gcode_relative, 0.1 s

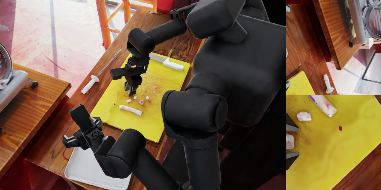R 394 -35 33, 14 24 -96, 87 -50 0, 37. L 364 327 234, 79 -21 -57, -28 -96 -3, 107. Camera -48 545 993, 31 -50 -81, -85 -53 1

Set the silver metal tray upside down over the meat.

T1 G91 G1 X0.8 Y0.2 Z0.0 A0.0 B0.0 C0.0 S37.9
